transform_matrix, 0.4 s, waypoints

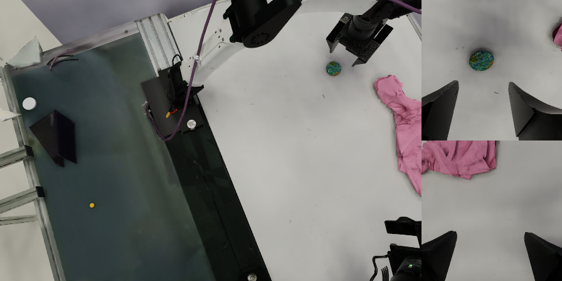R 312 -226 214, 82 6 -57, -10 -97 -23, 88. L 465 234 82, 31 4 -95, 46 -88 11, 66. Camera -28 -3 814, 8 19 -98, 93 -37 0
right matrix: 0.568 -0.097 0.817 0.312 -0.247 -0.967 0.056 -0.226 0.785 -0.234 -0.574 0.214; gripper: 0.088
left matrix: 0.834 0.456 0.310 0.465 0.468 -0.883 0.037 0.234 0.290 0.114 -0.950 0.082; gripper: 0.066

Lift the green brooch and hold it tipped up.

left matrix: 0.842 0.508 0.181 0.467 0.501 -0.861 0.082 0.236 0.198 0.022 -0.980 0.065
